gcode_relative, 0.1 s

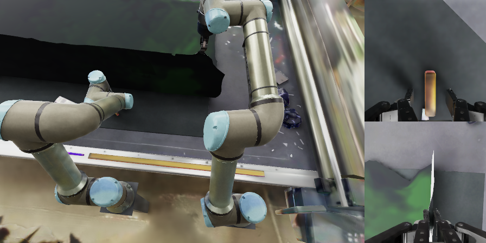R 662 -44 405, 6 1 -100, -100 -2 -6, 9. L 499 456 23, 0 0 -100, -68 73 0, 51. Camera -85 -3 1070, 46 2 -89, 10 -99 2

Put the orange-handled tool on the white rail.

T1 G91 G1 X0.0 Y0.0 Z0.0 A0.0 B0.0 C0.0 S0.0
T2 G91 G1 X-0.1 Y-0.1 Z0.6 A0.0 B0.0 C0.0 S10.9
